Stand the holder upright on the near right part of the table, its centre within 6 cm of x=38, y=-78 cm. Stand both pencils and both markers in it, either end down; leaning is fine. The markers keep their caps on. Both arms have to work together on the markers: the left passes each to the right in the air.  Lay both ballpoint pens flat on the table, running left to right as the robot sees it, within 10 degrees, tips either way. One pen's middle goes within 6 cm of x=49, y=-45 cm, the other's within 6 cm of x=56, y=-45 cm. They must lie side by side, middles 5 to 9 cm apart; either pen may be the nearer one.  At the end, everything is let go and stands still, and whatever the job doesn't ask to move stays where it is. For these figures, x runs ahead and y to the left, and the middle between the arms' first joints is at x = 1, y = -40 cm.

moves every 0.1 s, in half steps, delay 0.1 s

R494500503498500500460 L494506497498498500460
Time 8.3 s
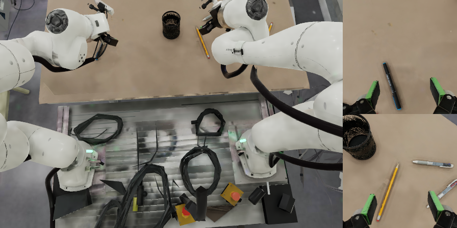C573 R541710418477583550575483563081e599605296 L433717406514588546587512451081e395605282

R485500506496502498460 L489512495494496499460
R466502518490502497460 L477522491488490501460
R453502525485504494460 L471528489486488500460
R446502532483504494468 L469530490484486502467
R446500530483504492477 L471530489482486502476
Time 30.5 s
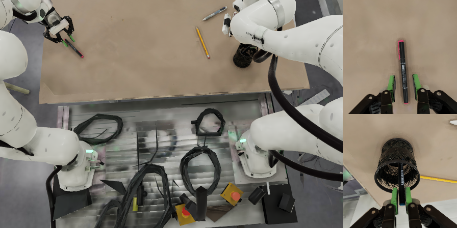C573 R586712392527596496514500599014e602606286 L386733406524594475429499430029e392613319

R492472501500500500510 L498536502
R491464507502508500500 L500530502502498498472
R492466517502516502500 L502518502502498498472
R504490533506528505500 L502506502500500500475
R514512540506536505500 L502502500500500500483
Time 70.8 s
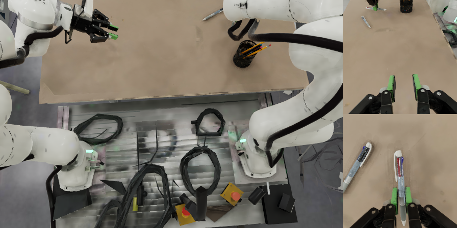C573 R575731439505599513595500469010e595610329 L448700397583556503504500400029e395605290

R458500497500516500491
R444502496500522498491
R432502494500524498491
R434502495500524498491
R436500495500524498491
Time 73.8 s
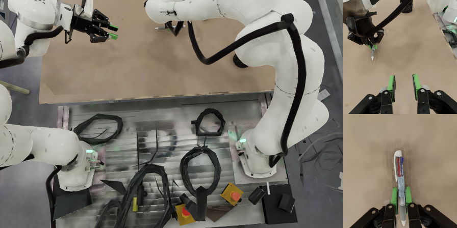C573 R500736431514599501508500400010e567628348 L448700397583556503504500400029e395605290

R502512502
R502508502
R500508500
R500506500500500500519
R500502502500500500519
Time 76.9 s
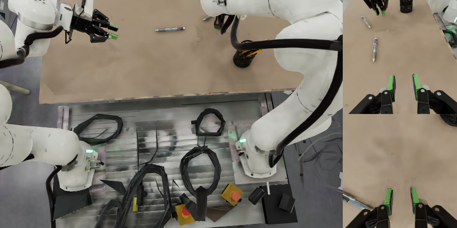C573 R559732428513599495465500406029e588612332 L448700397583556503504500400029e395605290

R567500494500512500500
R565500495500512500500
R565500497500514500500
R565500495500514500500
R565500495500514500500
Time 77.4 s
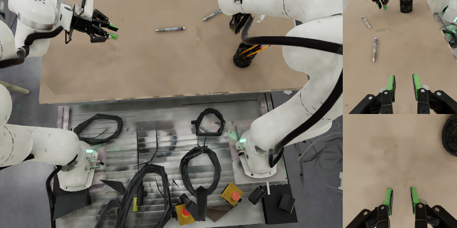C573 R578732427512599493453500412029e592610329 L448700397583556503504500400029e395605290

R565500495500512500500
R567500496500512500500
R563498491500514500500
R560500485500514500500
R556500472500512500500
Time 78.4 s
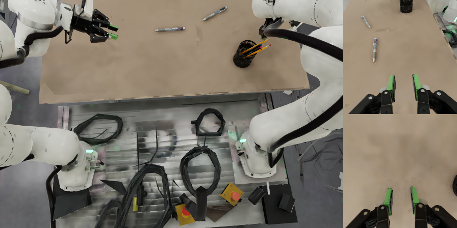C573 R609732417510599490432500426029e600607320 L448700397583556503504500400029e395605290

R555500460500514500500
R555500460500514500500
R555500460500514498500
R555498460500512498500
R555498460500512498500
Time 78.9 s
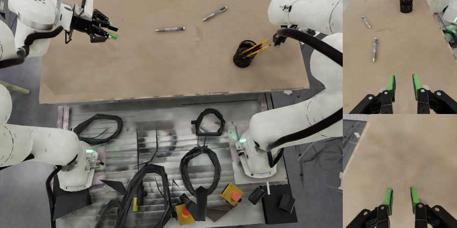C573 R623732407509599489423499436029e603606312 L448700397583556503504500400029e395605290

R555500460500514500500
R555500460500514500500
R555500462502512498500
R553500462500512498500
R551500461500514500500
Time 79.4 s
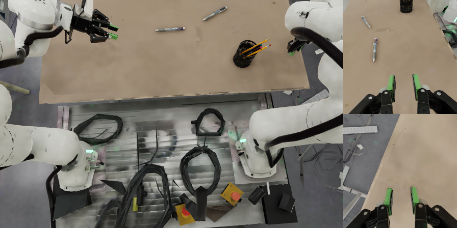C573 R639732395507599488415500448029e605605305 L448700397583556503504500400029e395605290

R546498467500514500500
R544498469500512498500
R536500470500512498500
R533500474500514500500
R529500479500514500500
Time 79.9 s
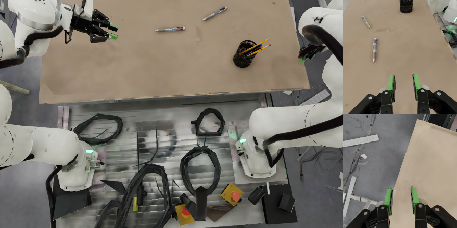C573 R651732387506599488409500459029e607605301 L448700397583556503504500400029e395605290

R526500481498514500500
R513498489498508500500
R513498491500506498500
R515500492500508498500
R517500488500508500500
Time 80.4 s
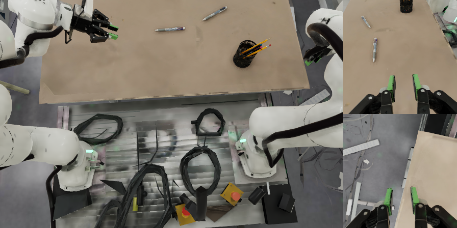C573 R656732383504599487405500468029e607605300 L448700397583556503504500400029e395605290

R513500489500506500500
R511498493498508500500
R511498493498508500500
R509498495
R509500495500504500500
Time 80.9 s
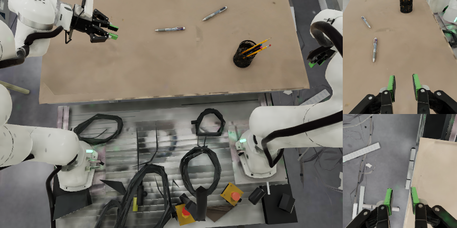C573 R659732381503599486403500475029e607605300 L448700397583556503504500400029e395605290

R507500495500506500500
R506500497
hold
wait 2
R491500507500496498500
R485500512500492498500
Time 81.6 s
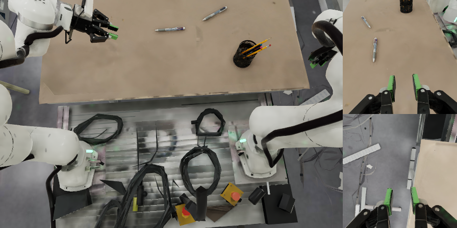C573 R660732380503599487403500477029e607605300 L448700397583556503504500400029e395605290

R465500522500484500500
R456500529500480500500
R445500538500478500500
R443502540500476500500
R445502540500476500500
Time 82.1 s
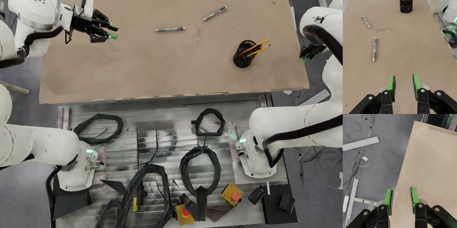C573 R649731388506599487408500460029e606605301 L448700397583556503504500400029e395605290

R447500540500476500500
R447498540500476500500
R447500540500476500500
R447502540500476500500
R447502540500478500500
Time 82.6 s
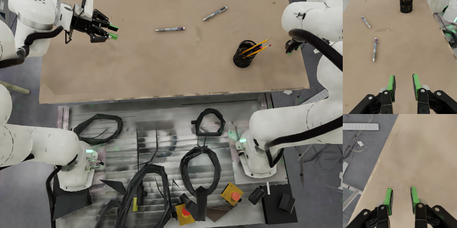C573 R636731397509599489419501442029e605605305 L448700397583556503504500400029e395605290

R447500540500478500500
R447498540498476500500
R447500540498476500500
R447500540500476502500
R445500538500476502500
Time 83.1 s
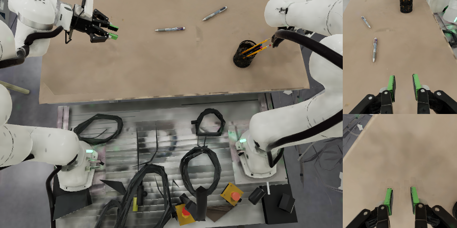C573 R621732408511599491434500425029e602606312 L448700397583556503504500400029e395605290

R447500538500476500500
R447500540500476500500
R447500542500476500500
R447500540500476500500
R445500540498476500500
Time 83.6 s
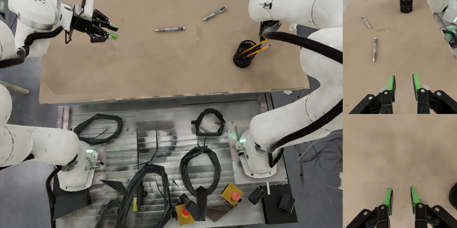C573 R605732420512599494455500410029e599607320 L448700397583556503504500400029e395605290

R445500540498476500500
R449498542500476500500
R447498540500476500500
R447500540500476500500
R447500540498476500500
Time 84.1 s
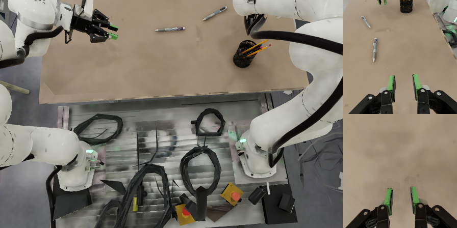C573 R590732430513599497478500403029e595610328 L448700397583556503504500400029e395605290

R447500540498476500500
R447498540500478500500
R445500540500478500500
R449500539500476500500
R451500541498476498500
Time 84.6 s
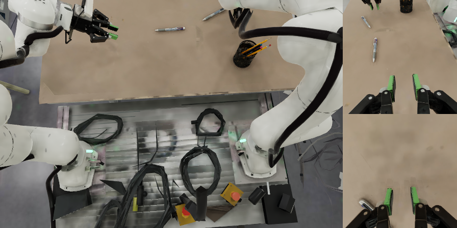C573 R575732441513599500500500400029e590614336 L448700397583556503504500400029e395605290

R456498535498476498500
R458498533500476498500
R467498528500476500500
R471500527500476500500
R473500523500476500500
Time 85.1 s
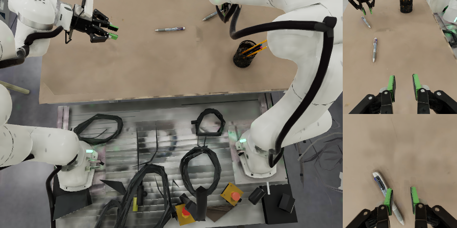C573 R564732449513599503523500403029e587618342 L448700397583556503504500400029e395605290

R473500521500476500500
R486498513500486500500
R491500511500488498500
R489500511500484498500
R485498512500484500500
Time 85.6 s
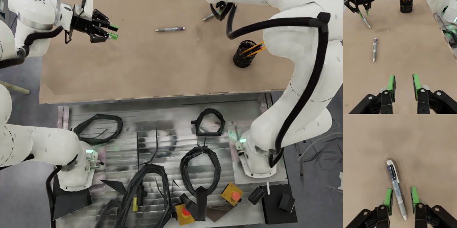C573 R558732453513599506540500408029e585620345 L448700397583556503504500400029e395605290

R489500511500486500500
R493500509500488500500
R491500509500488500500
R493500509500490500500
R495498507500492500500
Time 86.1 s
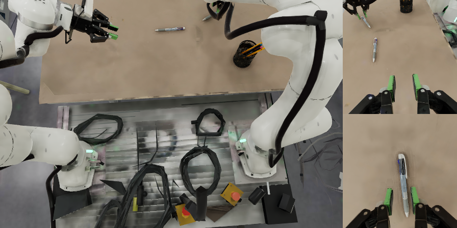C573 R555732455512599507550500414029e585621347 L448700397583556503504500400029e395605290

R495500507500492500500
R498500504
R500500502
hold
hold
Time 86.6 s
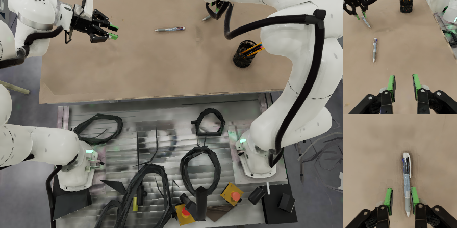C573 R554732456511599507554500416029e584622347 L448700397583556503504500400029e395605290

R502504496
R503512490500502498500
R502526484500504498500
R500534484
R501530492502502500472
R502522500502502500472
R502508502500500500475
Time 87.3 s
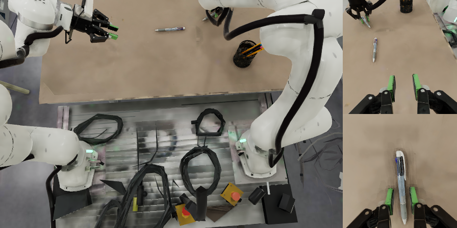C573 R554739453512599507553500415021e584622348 L448700397583556503504500400029e395605290

R500502500500500500484
R500500500500500500491
R500500500500500500491
R500484500500500500491
R500468500
R500458498
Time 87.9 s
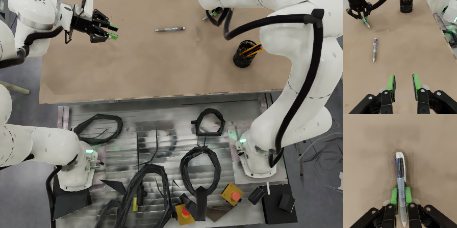C573 R554737454512599508553500415010e584622348 L448700397583556503504500400029e395605290

R500460496
R500480498
R500494498
hold
hold
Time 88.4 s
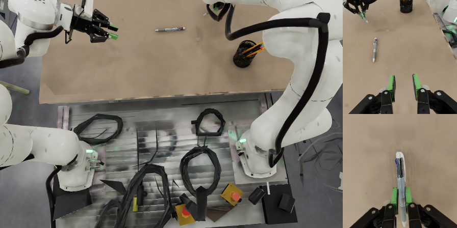C573 R555731454512599508553500415010e585620345 L448700397583556503504500400029e395605290

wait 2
R491500495500502500491
R483500488
R467502474500508500491
R458502463500512500491
R448500458500510498491
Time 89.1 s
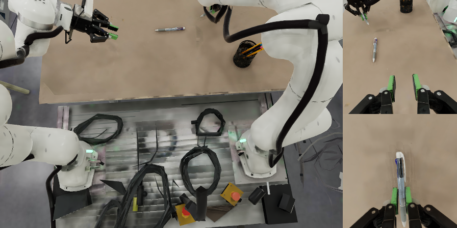C573 R549732450512599507549500413010e583619344 L448700397583556503504500400029e395605290

R448500458500510498491
R450500458500512498491
R452502458500512500491
R450500458500512500491
R448500458500512500491
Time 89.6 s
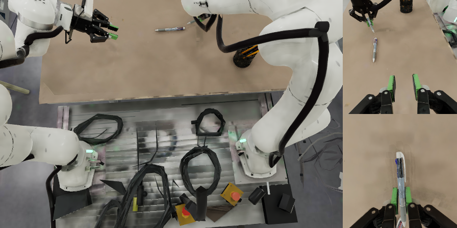C573 R535732439513599506540500408010e580618340 L448700397583556503504500400029e395605290

R448500458500510500491
R448502458500510498491
R450502458500512498491
R450502460500512500491
R454500465500512500491
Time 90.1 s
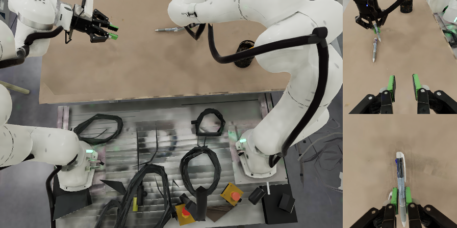C573 R521732428513599504531500405010e576618337 L448700397583556503504500400029e395605290

R457500467500512500491
R459500469500512498491
R463502472500512498491
R468502478500510500491
R470502480500510500491
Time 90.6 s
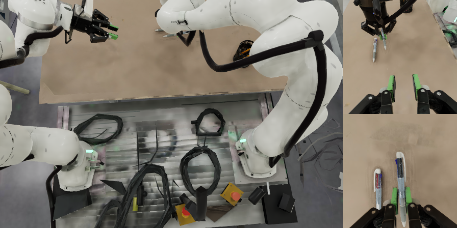C573 R510733419514599503520500402010e573618336 L448700397583556503504500400029e395605290

R474502481498512500491
R474502481498512500491
R478502483500510500491
R481502486500510498491
R487510490500508498491
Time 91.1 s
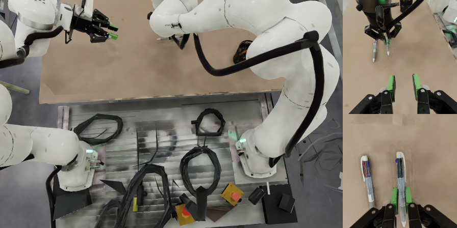C573 R503733414514599501511500401010e570619336 L448700397583556503504500400029e395605290

R492516497
R498514500
R500510500
R500510500
R500516502
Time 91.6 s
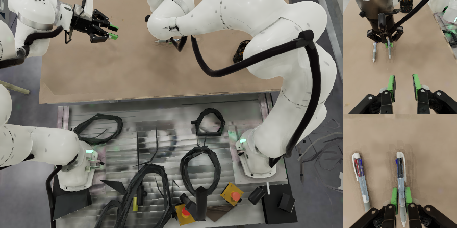C573 R501736413514599500508499400010e569620336 L448700397583556503504500400029e395605290

R500514502
R502510502
R502506502
R500506502502502500519
R500504502502502500519
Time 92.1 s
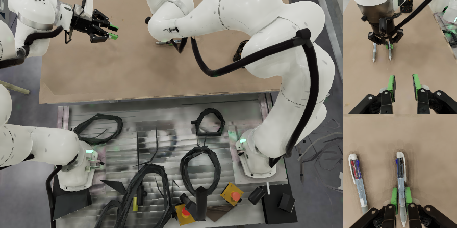C573 R501739413514599500508499400010e568621337 L448700397583556503504500400029e395605290

R502500500500500500518
R502500500500500500510
hold
hold
hold
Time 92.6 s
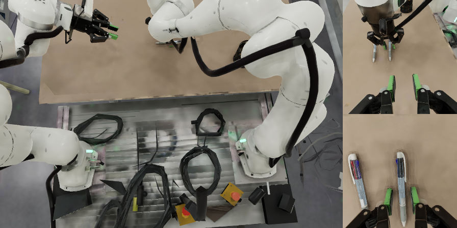C573 R501739413514599501508500400029e568621337 L448700397583556503504500400029e395605290

R500488500
R500476500
R502454498
R500440498
R498448498
R498466500
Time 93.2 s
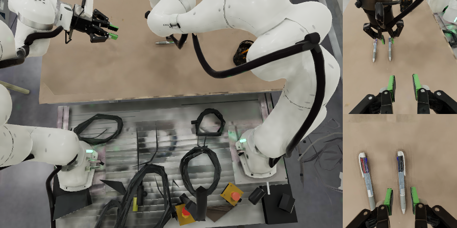C573 R502729413514599501507500400029e570618334 L448700397583556503504500400029e395605290

R500492500
hold
hold
hold
hold
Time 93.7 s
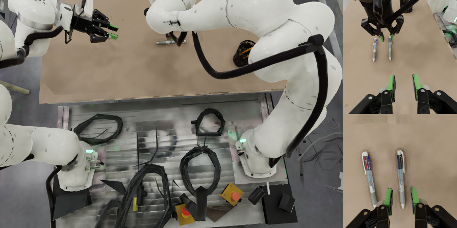C573 R501727413514599501507500400029e571617333 L448700397583556503504500400029e395605290

hold
hold
hold
hold
hold
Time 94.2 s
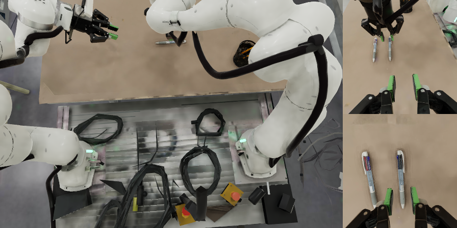C573 R502727413514599501507500400029e571617333 L448700397583556503504500400029e395605290

hold
hold
hold
hold
hold
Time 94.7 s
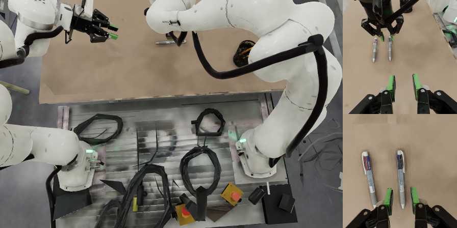C573 R501727413514599501507500400029e571617333 L448700397583556503504500400029e395605290

done
